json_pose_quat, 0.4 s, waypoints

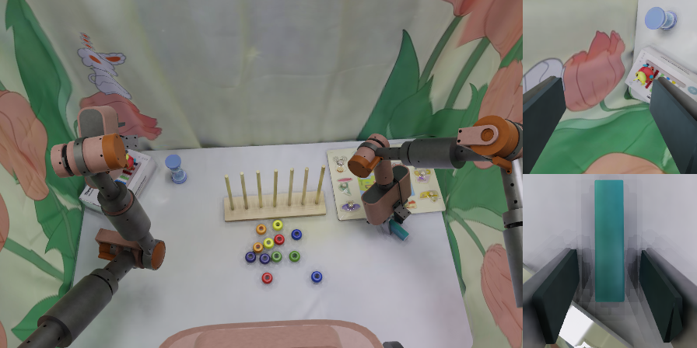R 432 -344 23, -32 -27 -91, -64 76 0, 38. L 527 296 354, 63 1 -78, -78 0 -63, 52. Camera -8 -2 1171, 47 0 -88, -4 -100 -2
{"right": {"position": [0.432, -0.344, 0.023], "rotation": [0.201, 0.335, -0.918, 0.074], "gripper": 0.038}, "left": {"position": [0.527, 0.296, 0.354], "rotation": [0.239, -0.667, 0.666, -0.235], "gripper": 0.052}}

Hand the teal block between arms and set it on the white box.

{"right": {"position": [0.431, -0.344, 0.023], "rotation": [0.202, 0.335, -0.917, 0.073], "gripper": 0.000}, "left": {"position": [0.527, 0.297, 0.354], "gripper": 0.053}}
